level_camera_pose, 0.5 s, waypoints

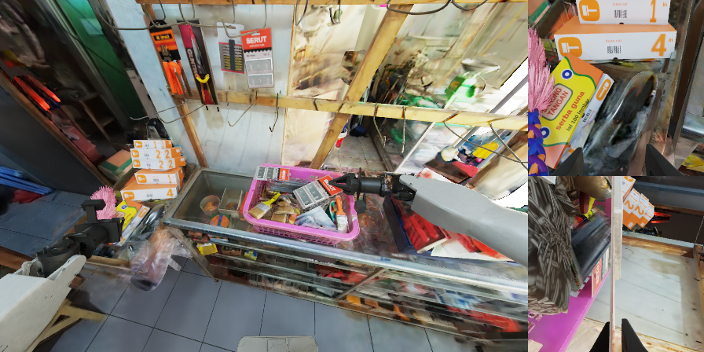R 242 461 415, -91 26 32, -28 -96 -3, 6. L -521 516 297, -26 55 79, 96 18 19, 39. Base. Head 0 46. Camera 679, -1 71 70, 100 1 0
R560615354409526532472404497006 L370629324474555579596518519039 B500500500 E500500

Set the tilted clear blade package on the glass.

R549612348410514541487401506000 L386623323486536592595530502040
